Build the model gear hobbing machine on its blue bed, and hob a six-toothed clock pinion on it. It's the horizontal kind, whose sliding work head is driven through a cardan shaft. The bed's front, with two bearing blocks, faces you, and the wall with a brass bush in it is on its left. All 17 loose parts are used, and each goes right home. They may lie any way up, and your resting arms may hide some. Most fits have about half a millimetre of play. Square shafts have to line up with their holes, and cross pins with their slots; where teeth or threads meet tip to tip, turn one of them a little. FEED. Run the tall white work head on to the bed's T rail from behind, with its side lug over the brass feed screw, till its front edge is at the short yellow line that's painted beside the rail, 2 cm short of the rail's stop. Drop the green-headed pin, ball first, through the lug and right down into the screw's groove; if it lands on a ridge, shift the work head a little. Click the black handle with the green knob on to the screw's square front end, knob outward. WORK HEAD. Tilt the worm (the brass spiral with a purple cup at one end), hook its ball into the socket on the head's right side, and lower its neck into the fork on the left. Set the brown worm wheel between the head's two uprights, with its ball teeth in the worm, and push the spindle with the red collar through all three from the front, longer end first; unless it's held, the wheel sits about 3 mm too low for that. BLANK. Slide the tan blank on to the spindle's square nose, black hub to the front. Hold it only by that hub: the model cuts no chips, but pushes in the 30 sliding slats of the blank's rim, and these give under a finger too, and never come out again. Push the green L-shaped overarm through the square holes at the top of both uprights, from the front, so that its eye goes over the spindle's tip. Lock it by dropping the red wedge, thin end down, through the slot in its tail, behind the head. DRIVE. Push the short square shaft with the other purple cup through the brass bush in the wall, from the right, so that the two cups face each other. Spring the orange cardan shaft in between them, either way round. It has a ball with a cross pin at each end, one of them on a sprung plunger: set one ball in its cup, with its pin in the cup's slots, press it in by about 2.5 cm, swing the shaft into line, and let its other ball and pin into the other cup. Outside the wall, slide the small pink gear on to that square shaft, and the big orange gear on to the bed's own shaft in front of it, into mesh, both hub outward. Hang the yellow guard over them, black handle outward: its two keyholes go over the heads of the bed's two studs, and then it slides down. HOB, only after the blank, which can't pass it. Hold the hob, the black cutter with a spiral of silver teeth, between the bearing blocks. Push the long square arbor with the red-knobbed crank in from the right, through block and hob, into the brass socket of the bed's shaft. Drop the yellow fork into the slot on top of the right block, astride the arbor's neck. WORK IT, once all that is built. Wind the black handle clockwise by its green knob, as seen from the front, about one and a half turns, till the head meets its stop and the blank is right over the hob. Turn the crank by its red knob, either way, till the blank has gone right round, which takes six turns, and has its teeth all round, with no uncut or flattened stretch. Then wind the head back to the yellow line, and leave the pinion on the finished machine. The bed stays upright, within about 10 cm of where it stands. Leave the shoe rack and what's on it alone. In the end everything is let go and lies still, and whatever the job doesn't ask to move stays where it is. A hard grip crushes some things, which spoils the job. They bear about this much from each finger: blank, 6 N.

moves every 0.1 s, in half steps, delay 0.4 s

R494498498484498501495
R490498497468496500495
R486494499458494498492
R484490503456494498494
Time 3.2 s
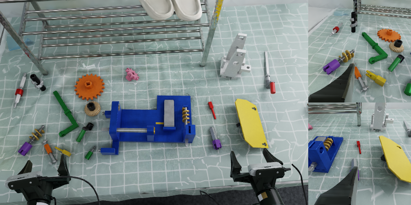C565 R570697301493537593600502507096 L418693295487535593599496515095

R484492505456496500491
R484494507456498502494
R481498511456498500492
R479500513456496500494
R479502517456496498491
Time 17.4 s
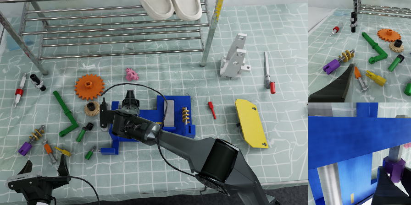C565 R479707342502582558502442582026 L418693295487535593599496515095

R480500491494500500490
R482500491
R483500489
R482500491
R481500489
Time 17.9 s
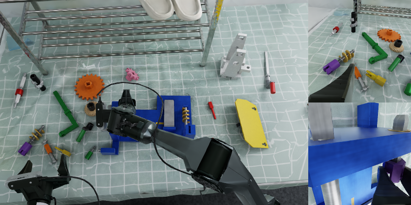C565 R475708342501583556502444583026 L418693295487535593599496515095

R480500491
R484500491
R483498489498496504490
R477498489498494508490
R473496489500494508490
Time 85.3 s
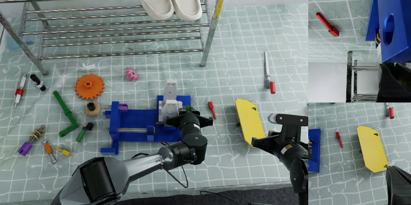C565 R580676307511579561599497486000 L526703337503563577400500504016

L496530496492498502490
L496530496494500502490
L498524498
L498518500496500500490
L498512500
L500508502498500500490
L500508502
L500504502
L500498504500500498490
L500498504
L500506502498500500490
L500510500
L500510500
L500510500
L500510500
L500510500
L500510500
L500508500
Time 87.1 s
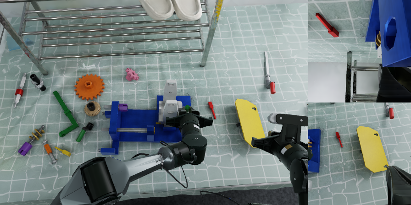C565 R580676307511579561599497486000 L526703337503563578400501503016

L500508500
L500508502
L500508500
L498506500
L498506500
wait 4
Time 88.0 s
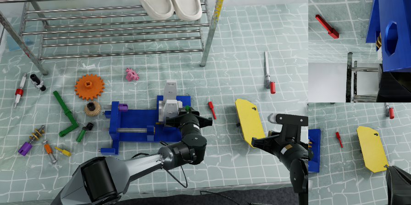C565 R580676307511579561599497486000 L526704337503563577400500504016

L500498500500500500514
L500500502500500500506
hold
hold
hold
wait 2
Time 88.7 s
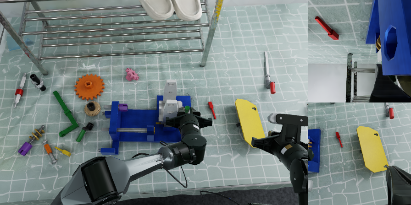C565 R580676307511579561599497486000 L526705337503564577400500504023

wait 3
L502466470
L499432440500502500500
L503390444502506496500
L508360462502510492500
L496356492503506486500
L486358507503500482500
L467392514497486474500
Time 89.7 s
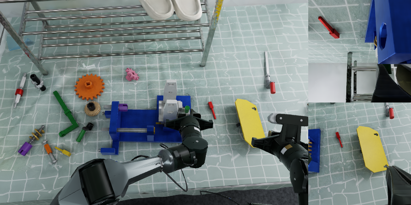C565 R580676307511579561599497486000 L526700333503564577400500504022

L455422520492476468500
L445452521488466465500
L443466519486464465500
L445472517486464463500
L447474517486464463500
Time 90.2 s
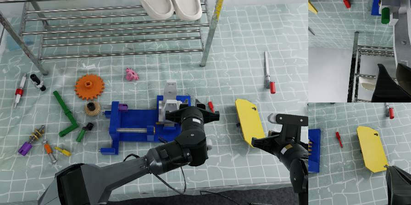C565 R580676307511579561599497486000 L525676332510562577401511505022

L447478513486464463500
L447484511486462465500
L447488509488462467500
L449490509488462467500
L450490507488462467500
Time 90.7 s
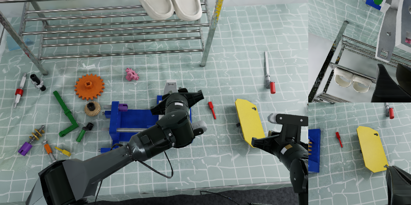C565 R580676307511579561599497486000 L514670337506568573408532478022

L450490505488462467500
L450490503488462467500
L452492501488462467500
L454494502490462467500
L454494500490462467500
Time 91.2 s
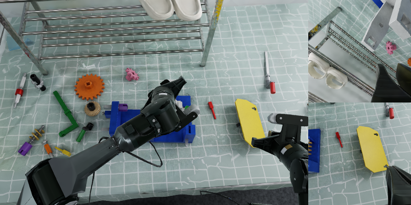C565 R580676307511579561599497486000 L504669340502573569425547453022

L456494498490460467500
L456492498490460467500
L456492498490460467500
L456494496490460467500
L458496494492460468500
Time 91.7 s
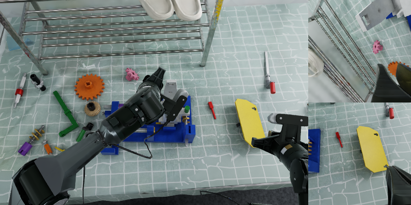C565 R580676307511579561599497486000 L495669342500577563451555432022

L460496494492460468500
L462494494492460468500
L464492494492460468500
L464494492492460468500
L464494490492460470500
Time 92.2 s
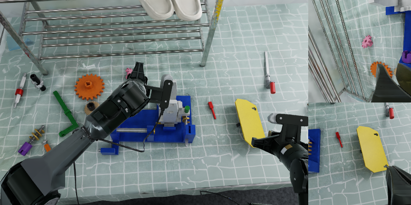C565 R580676307511579561599497486000 L486669343498582558484557419022

L464496490492460470500
L466494490492458470500
L467494488494458470500
L469494488494458470500
L469496486494458470500
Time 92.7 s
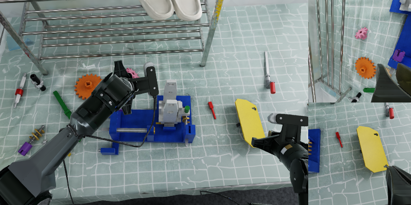C565 R580676307511579561599497486000 L478669342499585552517552416022

L471494486494458470500
L473494487494458470500
L473494489494460470500
L473494487494460470500
L475494487494458470500
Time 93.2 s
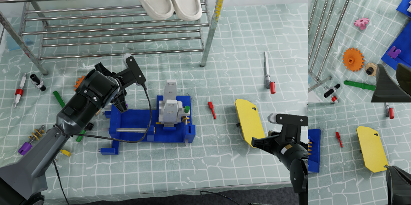C565 R580676307511579561599497486000 L470669341500588548550541424022

L477492489494458470500
L479492489495460472500
L486492491497472480500
L488492491499476482500
L488492491499476482500
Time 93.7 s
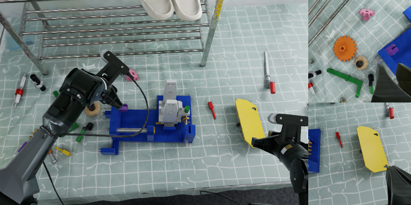C565 R580676307511579561599497486000 L464669340503590543576526441022

L486492491499474482500
L488492491499472480500
L488492491497470478500
L490492491497472478500
L496492494499482484500
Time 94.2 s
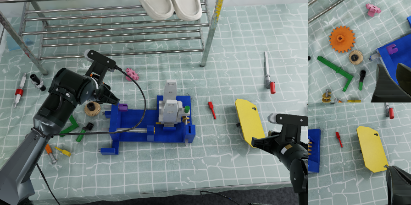C565 R580676307511579561599497486000 L460670339505591541589515457022

L500492496501492490500
L502492496502496494500
L502492496
L502490496
L504490498
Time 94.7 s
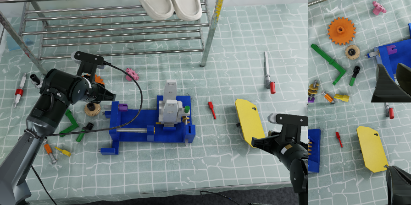C565 R580676307511579561599497486000 L457670338507592539596504473022

L504492498
L504496500
L502498500
L502498502
hold
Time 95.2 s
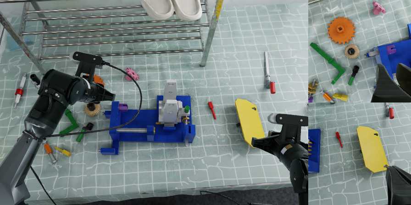C565 R580676307511579561599497486000 L457669337508591540596503474022

L494500498498488492500
L486500495497474484500
L480500493495464478500
L478500491493460476500
L478498491493460474500
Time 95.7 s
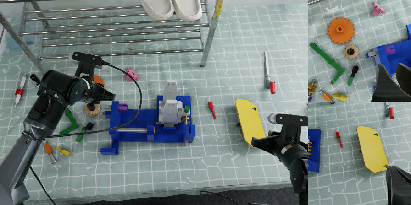C565 R580676307511579561599497486000 L457669337508591540597502475022

L480498491491460474500
L480500491493460474500
L480500491491458474500
L480502491491458474500
L482500491491458476500
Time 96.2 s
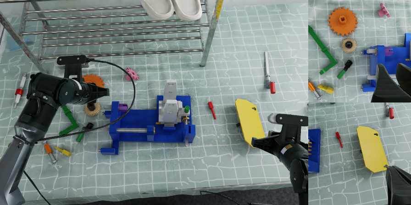C565 R580676307511579561599497486000 L453668335512591540599487500022

L483500489491460476500
L483500489491460476500
L485500489491460474500
L484500491491460474500
L484502491491460474500
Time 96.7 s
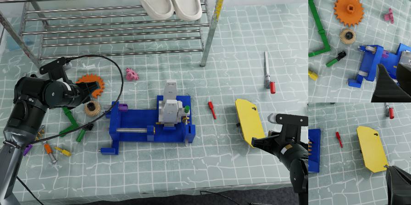C565 R580676307511579561599497486000 L449668333517590539591470529022

L484502491493460474500
L486500491491460474500
L486500493491460474500
L486500493491460474500
L488500491491460474500
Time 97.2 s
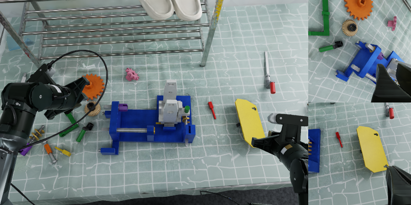C565 R580676307511579561599497486000 L446668331522589540572458555022

L488500493491460474500
L488502493491460474500
L488502495491460474500
L488502495491462474500
L488502495491462474500
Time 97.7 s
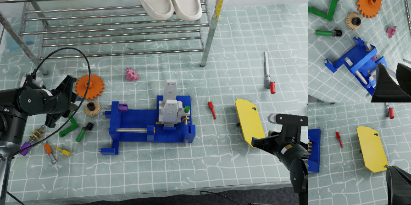C565 R580676307511579561599497486000 L443668329526587542544451575022

L488502495491462474500
L488502495491460474500
L488504495492460472500
L488504495492460472500
L488504497492462472500
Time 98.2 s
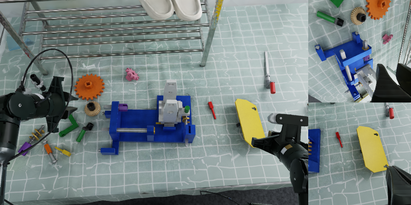C565 R580676307511579561599497486000 L441668328530584545512450586022

L490506497492462472500
L490506497492462472500
L488508499490462471500
L488508499490462471500
L488512499490462471500
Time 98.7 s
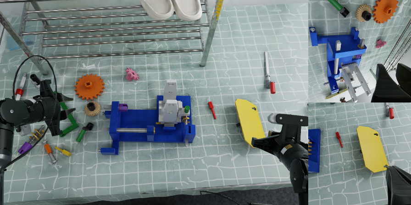C565 R580676307511579561599497486000 L439669327532581549478456587022

L488514499490462471500
L488518501490462471500
L488520501490462471500
L488528503490462471500
L486536503487462473500
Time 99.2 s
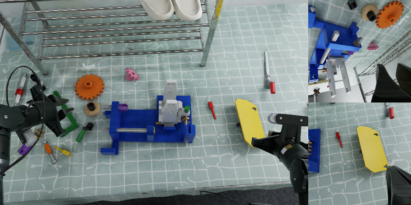C565 R580676307511579561599497486000 L436671326534578553447469579022

L490556503485466477500
L494574502483470483500
L496570500485478487500
L500578498484486493500
L502584494484492499500
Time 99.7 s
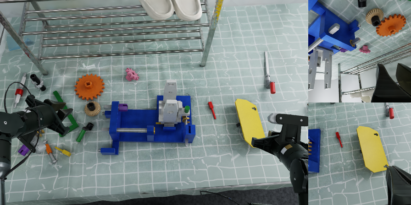C565 R580676307511579561599497486000 L434676327533576556423487563022

L504588492482496501500
L502568492486498501500
L501558490488498503500
L501552488490500503500
L503552486488500503500
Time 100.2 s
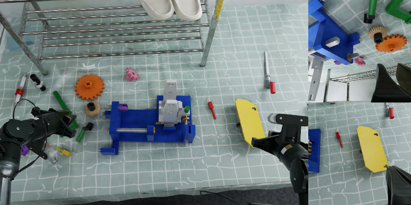C565 R580676307511579561599497486000 L433690326529579554415496552022

L501548486488502503500
L503540488490502503500
L501534490492502504500
L501532490492502502500
L501532490492502502500
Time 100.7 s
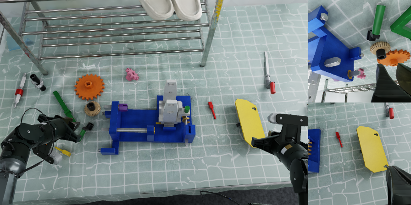C565 R580676307511579561599497486000 L434700324527582550413498550022

L503532488492502502500
L503530490492502502500
L504524492494502502500
L504518494494502502500
L502514494494504500500
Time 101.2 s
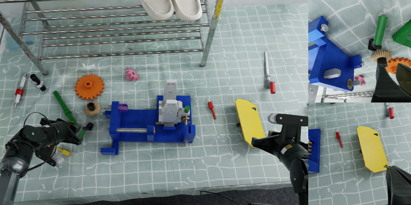C565 R580676307511579561599497486000 L433705323525584548413498549022

L502512494494502500500
L502512494494504500500
L502512494494504500500
L500510494
L502506496
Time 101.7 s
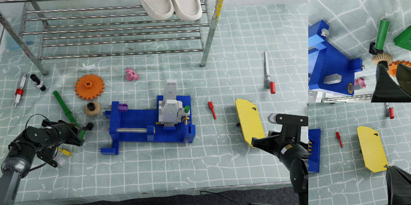C565 R580676307511579561599497486000 L434706322525585547413498549022

L502502496
hold
hold
hold
hold
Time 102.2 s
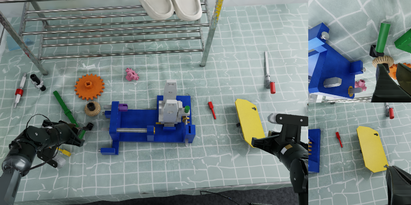C565 R580676307511579561599497486000 L434708322525585546413499550022

hold
L506514508
L509530515500502500500
L511540519
L509538521
L507532518500498500500
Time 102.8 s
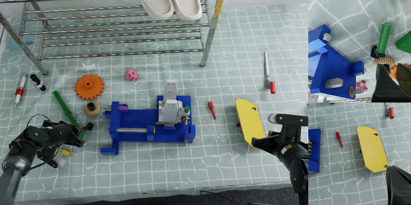C565 R580676307511579561599497486000 L434708322525586545414499550021

L503526514
L503522512
L501516514
L501516512
L501516512
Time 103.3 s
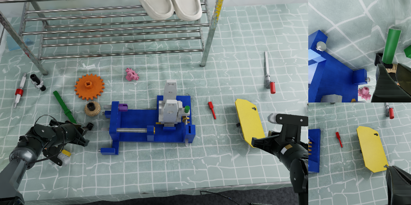C565 R580676307511579561599497486000 L436715324527587542415500553021

L501514510
L500510506
L498506502500496502500
L496504500
L496504500
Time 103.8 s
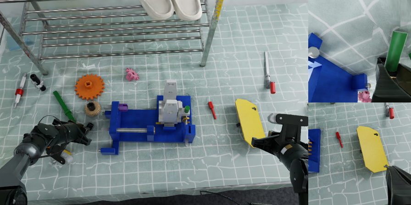C565 R580676307511579561599497486000 L437719326527587542415501553021

L496504502
L498504502
L498502502
hold
hold
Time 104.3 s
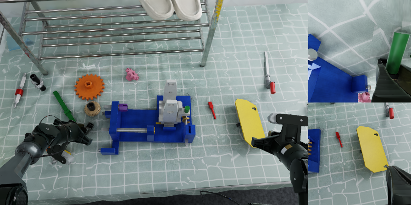C565 R580676307511579561599497486000 L437720326526587542415500553021

hold
hold
hold
L500500500500500500488
L498500500500500500488
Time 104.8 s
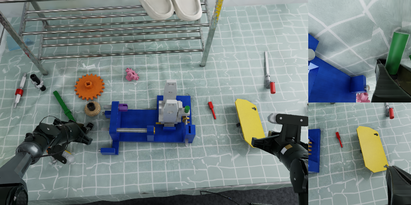C565 R580676307511579561599497486000 L437720326525587543414500551021

L498500500500500500495
hold
L500500500500500500495
L500500500500500500505
L488492491
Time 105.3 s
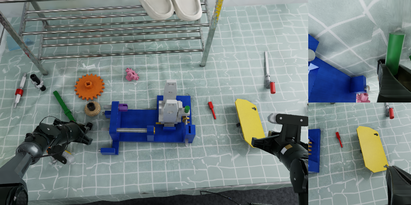C565 R580676307511579561599497486000 L437720326525587543414500551015

L477482481500498500500
L477486479
L485492481
L491498485
L493500488
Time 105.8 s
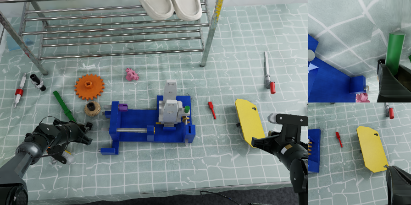C565 R580676307511579561599497486000 L436720326525587543414499551015

L495500490
L497500490
L498500492
L500500492
L500498494
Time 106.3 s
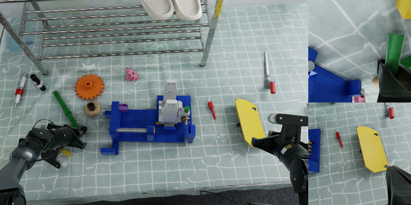C565 R580676307511579561599497486000 L432720323524587542414499551015

L502498494
L502500494
L502500494
L502498494
L502498496
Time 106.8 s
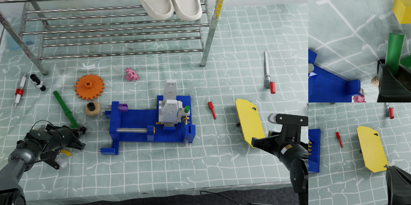C565 R580676307511579561599497486000 L431720322524587543414498551015

hold
hold
hold
L500500500500500500514
L500500500500500500507
hold
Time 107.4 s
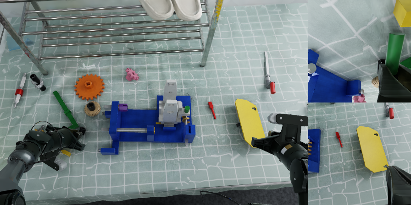C565 R580676307511579561599497486000 L431720322524587543414499550015

L498498504
L498498504
L498498504
L498498504
hold
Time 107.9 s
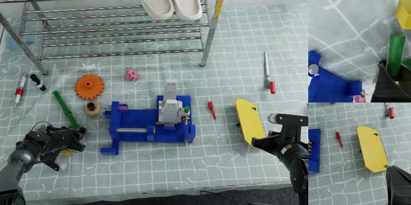C565 R580676307511579561599497486000 L431720321525587542414500551022

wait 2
L485474489502502506500
L469448476503506510500
L451462475503514524500
L441488479504520536500
L439506487504522542500
L436510493506524544500
L436510493504526544500
L438508495504528544500
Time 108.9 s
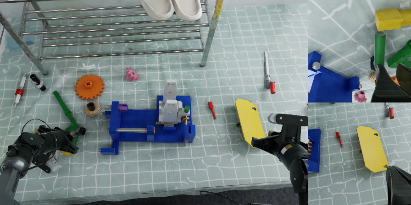C565 R580676307511579561599497486000 L426715318520588543417493555022

L442506497504528542500
L444504497504528542500
L446502499504530542500
L450500501504530540500
L454496504504532540504
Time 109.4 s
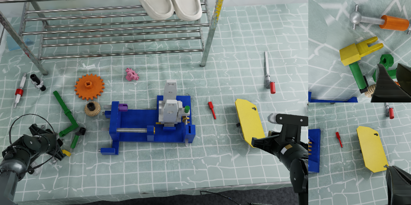C565 R580676307511579561599497486000 L414716316503590543433470568022

L456494506504532540500
L460494508504532538500
L463494510504534538500
L467494510504536538500
L471494510502536536500
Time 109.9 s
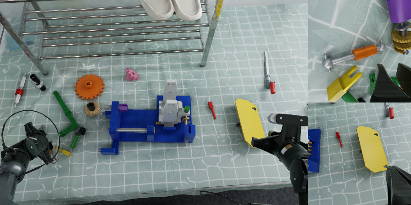C565 R580676307511579561599497486000 L404716316488588545458454578024

L475492513502536536500
L477492513502536534500
L483492513502538534500
L485492515500538534500
L491494516500540534500
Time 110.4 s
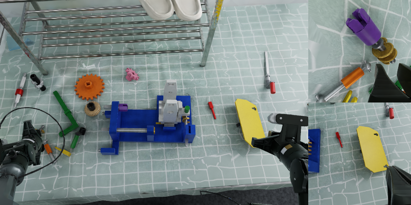C565 R580676307511579561599497486000 L397714318477583551490446583025

L493494516500540532500
L499496516500540530500
L503496516500540530500
L509496515501542528505
L511498515501542528505
